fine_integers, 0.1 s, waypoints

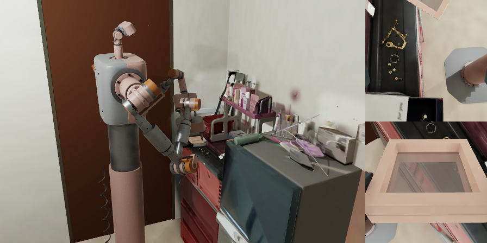R 387 -54 138, 40 36 -84, 81 -56 15, 70. L 417 99 192, -5 -60 -80, -100 7 1, 78. Camera -337 -1654 877, 35 87 -34, 93 -38 0
38702,-5360,13806,-25402,-13992,-8241,6994,41675,9869,19204,17785,-18977,5880,7799

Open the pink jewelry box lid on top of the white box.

37495,-2830,16671,-22713,-17562,-5068,6954,38726,5194,19669,16910,-19015,6077,7800
